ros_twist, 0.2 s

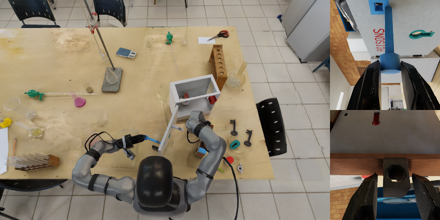R 287 -243 138, -17 -45 -88, 93 -36 0, 39. L 247 87 198, 28 -96 -2, 2 2 -100, 22. Camera -12 -25 1024, 44 1 -90, 0 -100 -1

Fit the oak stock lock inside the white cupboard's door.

right_twist: {linear: {x: 0.001, y: 0.001, z: -0.003}, angular: {x: 0.00, y: 0.00, z: 0.00}}
right_gripper: {position: 0.040}
left_twist: {linear: {x: 0.000, y: 0.000, z: 0.000}, angular: {x: 0.00, y: 0.00, z: 0.00}}
left_gripper: {position: 0.010}
